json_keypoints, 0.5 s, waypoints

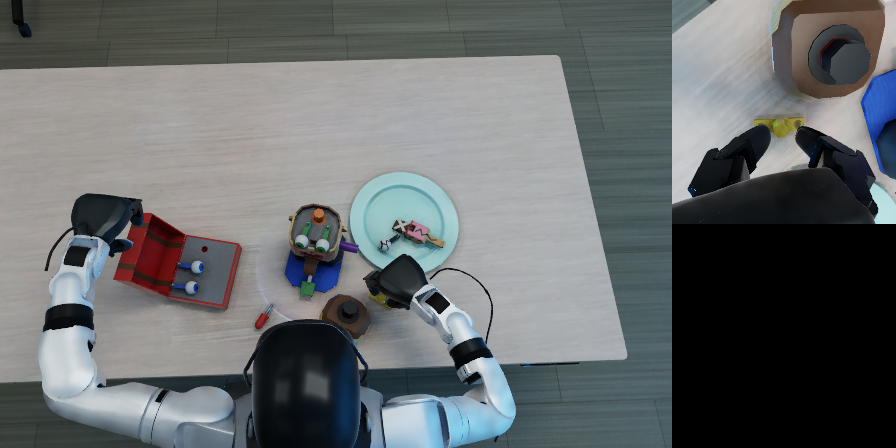R 239 -138 51, -5 17 -98, 56 82 11, 21, tips -9 68 129, -9 95 128, -47 40 57. L 331 331 199, 7 1 -100, 94 -32 7, 30, tips 3 64 123, 3 102 129, 45 46 56. Camera 28 -32 1064, 34 -1 -94, -1 -100 1
{"right": {"points": [245.1, -158.0, 168.6, 227.3, -154.8, 48.2, 250.4, -120.7, 52.8], "thumb": [-8.9, 67.7, 129.4], "index": [-9.3, 95.3, 128.0], "middle": [-47.2, 40.4, 57.1]}, "left": {"points": [322.4, 330.2, 318.9, 354.6, 323.3, 200.8, 307.6, 339.4, 197.5], "thumb": [3.5, 64.1, 123.2], "index": [3.0, 102.2, 128.9], "middle": [45.0, 46.3, 56.4]}}

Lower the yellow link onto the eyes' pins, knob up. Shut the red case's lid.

{"right": {"points": [245.0, -157.8, 168.8, 225.4, -157.2, 48.0, 252.0, -117.8, 53.3], "thumb": [-8.8, 68.4, 129.2], "index": [-9.2, 94.9, 127.9]}, "left": {"points": [322.6, 356.0, 308.2, 353.9, 350.0, 189.2, 298.9, 362.6, 187.4], "thumb": [3.4, 64.6, 123.1], "index": [2.9, 101.6, 128.8]}}
